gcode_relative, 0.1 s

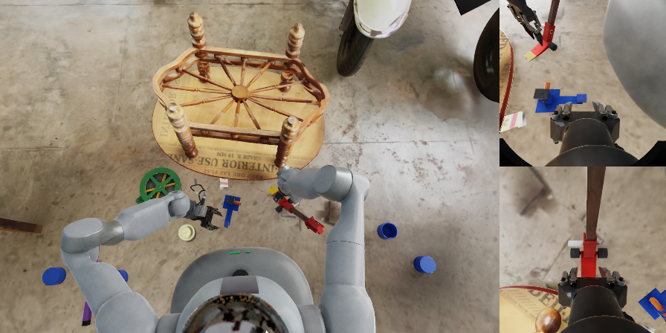R 445 -193 45, 0 -1 -100, -57 82 -1, 54. L 329 98 67, -11 -49 -86, -98 22 0, 52. Camera 149 -5 1426, 31 -3 -95, -1 -100 2

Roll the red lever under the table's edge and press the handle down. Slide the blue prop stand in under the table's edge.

T1 G91 G1 X-10.4 Y-5.5 Z19.4 A-0.3 B0.6 C-0.2 S36.1
